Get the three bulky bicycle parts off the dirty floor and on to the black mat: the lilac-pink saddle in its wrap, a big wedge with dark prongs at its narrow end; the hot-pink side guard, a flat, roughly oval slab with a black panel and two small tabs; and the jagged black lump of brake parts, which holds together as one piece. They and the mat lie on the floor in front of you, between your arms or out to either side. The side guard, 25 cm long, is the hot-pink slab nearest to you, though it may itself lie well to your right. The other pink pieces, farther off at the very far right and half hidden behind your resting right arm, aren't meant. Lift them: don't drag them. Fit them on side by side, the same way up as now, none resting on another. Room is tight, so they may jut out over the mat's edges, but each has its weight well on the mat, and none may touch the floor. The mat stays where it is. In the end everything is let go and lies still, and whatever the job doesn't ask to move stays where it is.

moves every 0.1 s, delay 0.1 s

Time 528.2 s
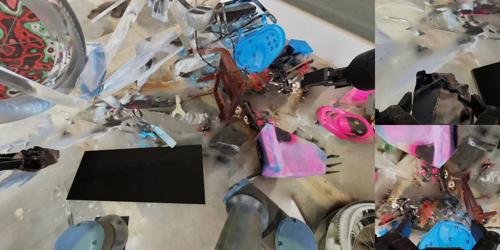C562 R587587326500587550400501500087 L333664298532584544594479473084

L501496496
L501497497
L501497497501499500490
L501497497
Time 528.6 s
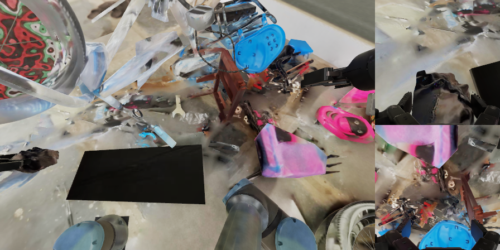C562 R587587326500587550400501500087 L333664297531584544594479473084

L500497497
L500497498
L500497497
L501497497
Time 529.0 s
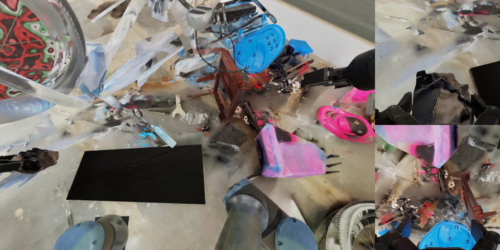C562 R587587326500587550400501500087 L333663296531584545594479474084

L501497497500499500490
L501497498
L500497498
L500497497
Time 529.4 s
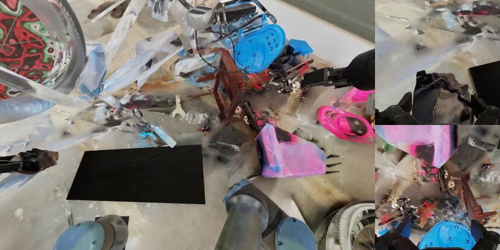C562 R587587326500587550400501500087 L334663295531584545594479475084

L500497497
L500498497
L500499498
hold
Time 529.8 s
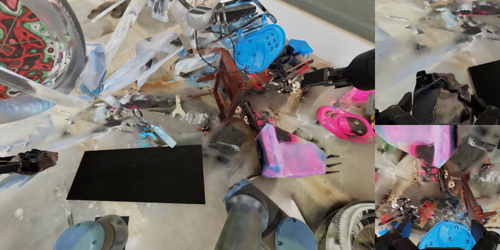C562 R587587326500587550400501500087 L334662294531584545594479475084

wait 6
L508499504
L530498511500502501490
L560497519500506501490
L586498521500509500490
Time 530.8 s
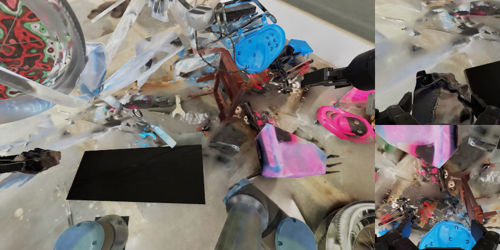C562 R587587326500587550400501500087 L344662297531584544594480472084

L598501515500511500490
L599505506501511500490
L589508497501511500490
L571509492501509499490
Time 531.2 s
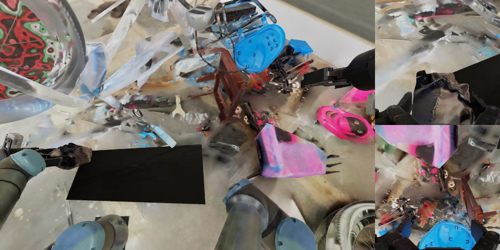C562 R587587326500587550400501500087 L379663301537584540589480459084

L544507492501506499490
L519503496
L505501500
hold
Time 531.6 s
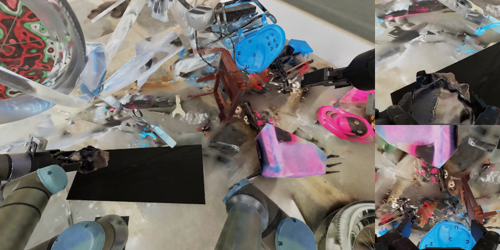C562 R587587326500587550400501500087 L390665298540583539587480455084

hold
hold
hold
L499505498502501498490
L498511496505502497490
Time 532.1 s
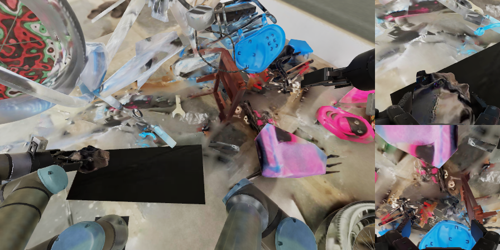C562 R587587326500587550400501500087 L390665299540583539587480454084

L496515495507503496490
L498510497505502497490
L497508496506501496490
L496509495508500494490
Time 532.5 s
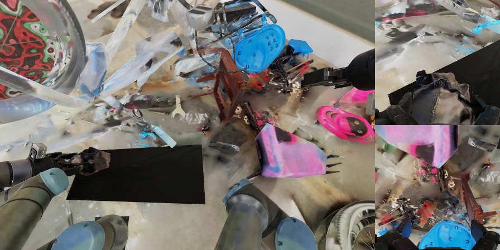C562 R587587326500587550400501500087 L389669297545578544584479450084

L495513492511500493490
L497509495507500495490
L497509495508500495490
L496510495509500494490
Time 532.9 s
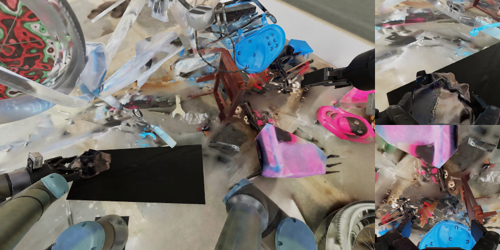C562 R587587326500587550400501500087 L388673295550570551583478448084

L495512493511499492490
L496512494511500492490
L496512495512500492490
L497510496510500494490
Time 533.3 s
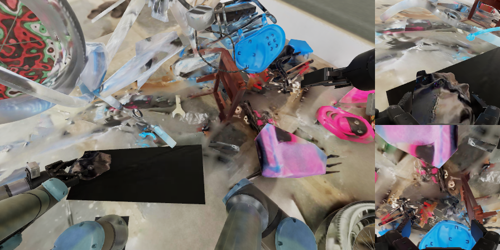C562 R587587326500587550400501500087 L386677293557555561580478445084

L498509496508499495490
L498509496508500495490
L498507497506500496514
L499503500503500498500
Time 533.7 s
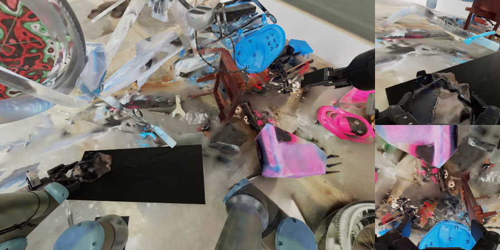C562 R587587326500587550400501500087 L386681291560545566579479443084

L500500501
hold
hold
hold
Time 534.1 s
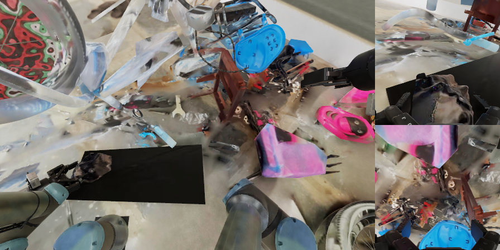C562 R587587326500587550400501500087 L386681292560545566579479443087

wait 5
L496492499
L493484498
L481470490496501503500
L473464483492502506500
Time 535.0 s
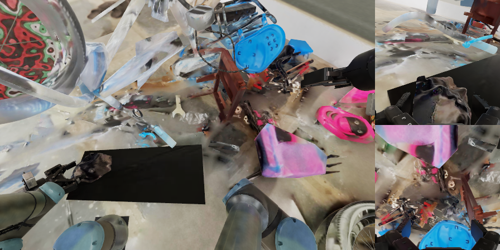C562 R587587326500587550400501500087 L384676290560546565579477443087

L470465479492502507500
L475475481494501506500
L477481482495500504500
L477481482495500504500
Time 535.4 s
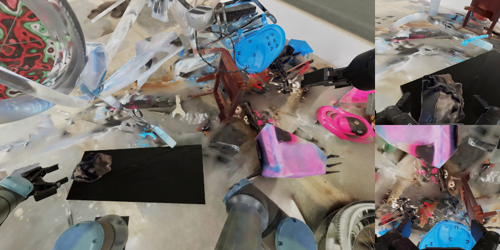C562 R587587326500587550400501500087 L374665283557556560580478444087

L482485485496500503500
L487490489497500503500
L491494493
L491494494
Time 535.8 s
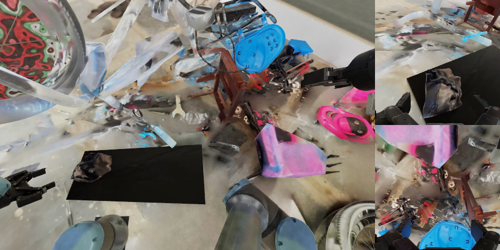C562 R587587326500587550400501500087 L369661278556560557580478445087

L492495494499500501500
L493495495
L495497496
L495496496499500501500
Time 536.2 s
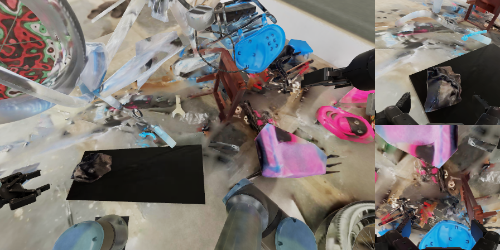C562 R587587326500587550400501500087 L367660277555561556580478445087

L495497496
L495496496
L495497497
L495497497499500501500
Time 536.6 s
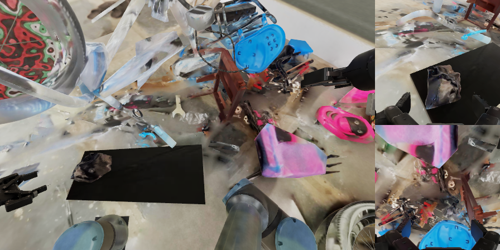C562 R587587326500587550400501500087 L365658275555562556581478445087

L496498498
L497498498
L497498498
L496498498
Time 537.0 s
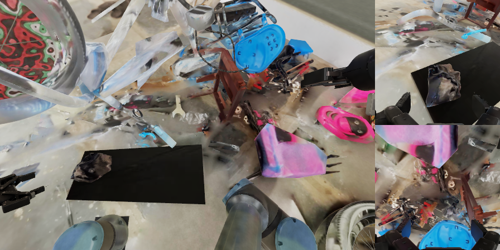C562 R587587326500587550400501500087 L364658275555563555581478445087

L497498498
L497498498499499501500
L497498498
L497498498
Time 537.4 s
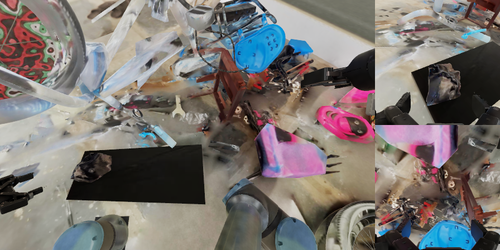C562 R587587326500587550400501500087 L363657274554564555581479446087

L497499498
L497499498
L497498499
L498498499
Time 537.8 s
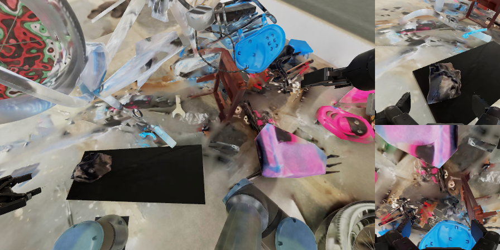C562 R587587326500587550400501500087 L362657273554564555581479446087

L497498499
L497499498499500500500
L498499499
hold
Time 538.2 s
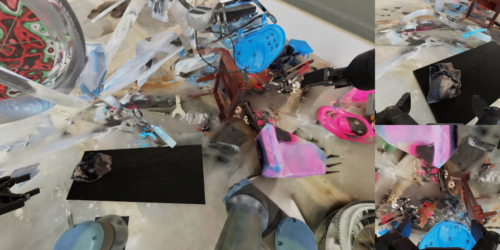C562 R587587326500587550400501500087 L362656273554564555581478446087

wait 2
R499504500499499500500
R497515499495495499500
R493532497488488497500
R488548494482481495500
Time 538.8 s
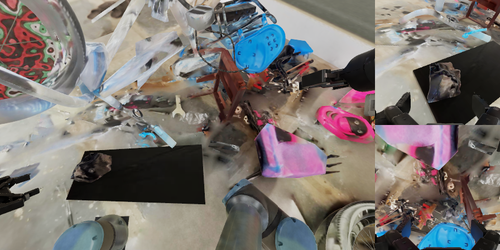C562 R586592325499589545400502494087 L362656273554564555581478446087

R482561489477474493500
R478571484473468491500
R475576477468461489500
R475577471465455488500
